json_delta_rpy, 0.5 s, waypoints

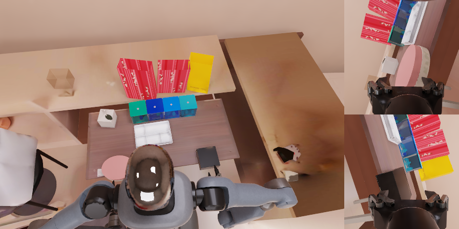R 209 -327 84, 97 11 -24, 26 -26 93, 90. L 142 261 83, 97 9 -24, -20 -32 -93, 88. Camera -105 -47 1399, 48 -3 -88, -4 -100 1

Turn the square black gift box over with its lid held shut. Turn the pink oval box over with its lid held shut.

{"right": {"position": {"x": 4.9, "y": -2.6, "z": -57.4}, "rotation": {"roll": -15.6, "pitch": -14.5, "yaw": 3.4}, "grip": 0.85}, "left": {"position": {"x": 5.6, "y": 5.3, "z": -55.9}, "rotation": {"roll": 19.0, "pitch": -10.8, "yaw": -3.8}}}
